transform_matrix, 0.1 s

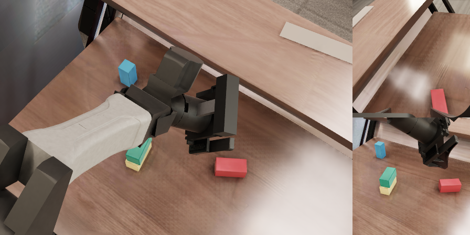R 400 -69 85, 54 -61 -58, -83 -51 -23, 65. Camera 56 -212 834, 37 27 -89, 59 -80 0
matrix: 0.156 -0.828 0.538 0.400 -0.607 -0.510 -0.609 -0.069 0.779 -0.232 -0.582 0.085; gripper: 0.065

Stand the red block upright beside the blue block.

matrix: 0.104 -0.839 0.534 0.377 -0.423 -0.523 -0.740 -0.094 0.900 -0.149 -0.409 0.080
